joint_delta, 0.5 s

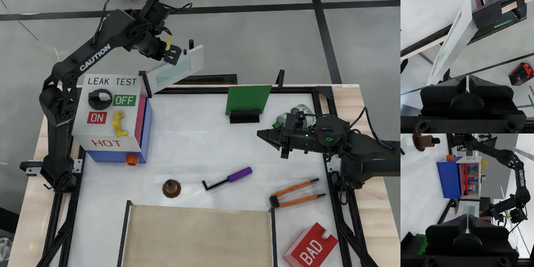R joints -15 41 17 14 -1 91, 83 -164 222, 26 95 -17, 6 16 98, 0. L joints 47 117 121 -68 -8 -15, 365 141 240, 42 -21 -88, 44 90 0, 0. Camera -304 9 1034, 43 0 -90, -1 -100 -1

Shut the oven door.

L479476421552491482500
